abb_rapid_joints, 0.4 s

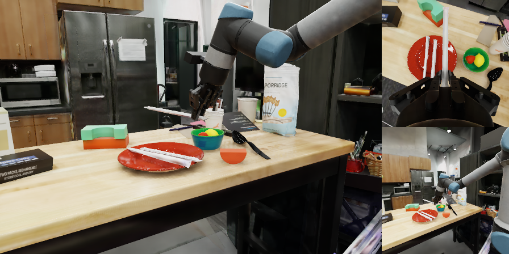R joints -176 -91 119 -143 -89 -3, 522 175 151, 42 6 -91, 12 -99 0, 17. Camera -35 723 292, 71 -66 -23, -68 -73 -1
MoveAbsJ [-176.3,-90.7,119.3,-143.3,-88.5,-3.1], vmax, fine, tool0;
g_MoveTo 17.0;

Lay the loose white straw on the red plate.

MoveAbsJ [-175.6,-90.8,119.8,-143.6,-88.7,-2.6], vmax, fine, tool0;
